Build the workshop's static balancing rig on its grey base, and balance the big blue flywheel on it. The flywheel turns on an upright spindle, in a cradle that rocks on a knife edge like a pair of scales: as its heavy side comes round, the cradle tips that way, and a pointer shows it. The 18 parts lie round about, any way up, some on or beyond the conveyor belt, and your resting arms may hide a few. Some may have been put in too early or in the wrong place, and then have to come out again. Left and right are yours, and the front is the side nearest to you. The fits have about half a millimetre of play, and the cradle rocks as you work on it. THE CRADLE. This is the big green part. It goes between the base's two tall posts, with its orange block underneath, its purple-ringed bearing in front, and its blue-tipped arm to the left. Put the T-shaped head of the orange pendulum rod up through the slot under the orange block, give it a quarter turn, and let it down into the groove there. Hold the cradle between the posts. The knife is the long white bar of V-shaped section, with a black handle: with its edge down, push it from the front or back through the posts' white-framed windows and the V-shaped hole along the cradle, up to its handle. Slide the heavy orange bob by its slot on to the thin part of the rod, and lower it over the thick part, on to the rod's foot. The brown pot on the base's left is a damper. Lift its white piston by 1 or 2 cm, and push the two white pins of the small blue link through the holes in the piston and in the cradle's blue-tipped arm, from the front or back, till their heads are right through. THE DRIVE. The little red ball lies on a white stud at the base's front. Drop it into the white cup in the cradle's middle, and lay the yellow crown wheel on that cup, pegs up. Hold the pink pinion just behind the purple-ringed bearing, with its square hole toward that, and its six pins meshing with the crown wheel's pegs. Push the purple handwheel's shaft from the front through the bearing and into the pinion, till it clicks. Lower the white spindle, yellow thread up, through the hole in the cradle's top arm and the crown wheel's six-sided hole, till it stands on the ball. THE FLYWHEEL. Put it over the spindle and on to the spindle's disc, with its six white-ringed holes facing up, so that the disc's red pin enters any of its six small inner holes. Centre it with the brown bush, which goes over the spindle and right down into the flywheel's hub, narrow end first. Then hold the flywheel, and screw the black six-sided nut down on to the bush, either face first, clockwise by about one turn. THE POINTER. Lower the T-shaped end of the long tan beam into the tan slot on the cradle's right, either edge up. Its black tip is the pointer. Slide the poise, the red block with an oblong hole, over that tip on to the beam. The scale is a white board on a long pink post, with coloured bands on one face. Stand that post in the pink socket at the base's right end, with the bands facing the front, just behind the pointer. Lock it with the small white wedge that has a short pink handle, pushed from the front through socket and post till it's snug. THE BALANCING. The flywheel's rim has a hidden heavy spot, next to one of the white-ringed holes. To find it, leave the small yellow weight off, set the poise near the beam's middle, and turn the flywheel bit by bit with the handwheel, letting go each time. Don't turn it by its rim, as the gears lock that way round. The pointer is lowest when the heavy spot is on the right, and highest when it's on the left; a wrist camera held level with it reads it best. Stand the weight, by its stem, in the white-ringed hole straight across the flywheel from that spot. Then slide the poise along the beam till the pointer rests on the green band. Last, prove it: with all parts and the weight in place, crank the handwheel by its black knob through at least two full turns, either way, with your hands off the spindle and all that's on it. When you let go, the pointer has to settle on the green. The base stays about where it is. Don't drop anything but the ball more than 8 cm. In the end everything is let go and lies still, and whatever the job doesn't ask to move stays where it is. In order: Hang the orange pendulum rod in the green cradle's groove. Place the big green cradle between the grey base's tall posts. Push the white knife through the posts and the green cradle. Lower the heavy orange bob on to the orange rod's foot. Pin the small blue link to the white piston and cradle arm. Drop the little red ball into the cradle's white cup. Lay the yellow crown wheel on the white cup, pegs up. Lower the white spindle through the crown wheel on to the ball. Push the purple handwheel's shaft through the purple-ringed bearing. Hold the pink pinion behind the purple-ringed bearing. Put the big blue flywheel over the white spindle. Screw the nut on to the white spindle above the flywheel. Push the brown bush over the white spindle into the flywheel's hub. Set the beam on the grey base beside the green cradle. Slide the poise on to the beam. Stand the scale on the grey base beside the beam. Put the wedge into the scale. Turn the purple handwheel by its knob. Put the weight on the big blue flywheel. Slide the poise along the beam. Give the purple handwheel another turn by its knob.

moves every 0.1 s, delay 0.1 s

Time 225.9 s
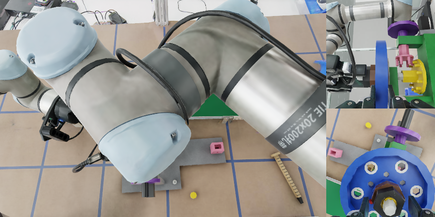C566 R479619286509600502408509461058 L466627292592490463511599501019

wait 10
R500493500
R499487500
R499475499
R499465499
R507465497
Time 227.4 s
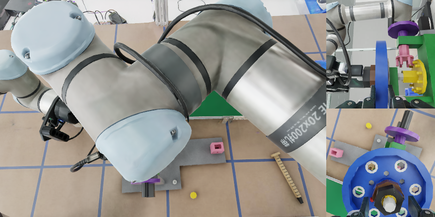C566 R479614286509600502408509461058 L466627292592490463511599501019

R514469495
R529479495499500500472
R543487497499501500472
R563499501499501500472
